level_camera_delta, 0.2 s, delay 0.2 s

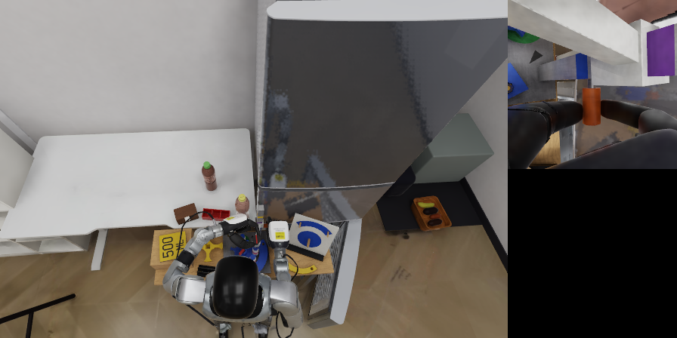R 95 1241 464, -32 74 60, -2 -63 77, 15, tips -19 105 185, -18 134 192, -18 100 111, -38 101 107, -57 105 101. L 35 1157 367, 79 34 -50, 55 -4 84, 27, tips 10 98 191, 12 142 194, 12 102 112, 31 108 109, 50 113 101. Camera 1278, 2 85 53, 100 -2 0

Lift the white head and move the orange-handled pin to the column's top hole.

R529500503500502500485t500500500i500500500 L500496500500500499473t500500500
